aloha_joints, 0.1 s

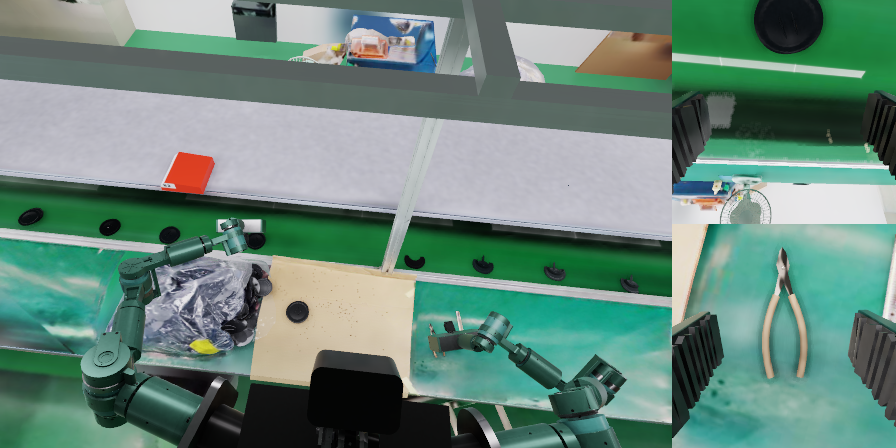R joints -83 49 57 -123 25 86 45, 349 -322 90, 34 9 -93, 26 -96 0, 63. L joints 24 54 -6 -70 -44 60 111, 657 396 163, 52 6 -85, -13 99 0, 79. Camera -87 26 1349, 56 4 -83, 11 -99 3
[0.419, 0.948, -0.106, -1.220, -0.771, 1.052, 1.933, 0.99, -1.445, 0.856, 1.001, -2.141, 0.431, 1.497, 0.781, 0.79]

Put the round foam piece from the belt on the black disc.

[0.498, 1.013, -0.061, -1.062, -0.738, 0.904, 1.926, 1.00, -1.424, 0.848, 0.964, -2.132, 0.433, 1.491, 0.810, 0.78]
